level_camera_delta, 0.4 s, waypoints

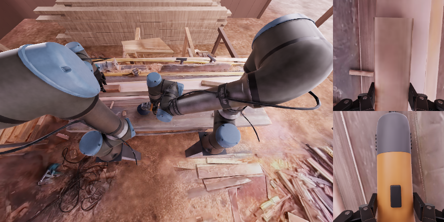R -60 700 385, 0 100 0, -12 0 -99, 61. L -455 642 522, 0 100 0, -5 0 100, 53. Camera 762, 2 89 46, 100 -2 0

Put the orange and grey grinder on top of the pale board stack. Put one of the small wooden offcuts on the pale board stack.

R500500500500500500460 L498486497500501499459
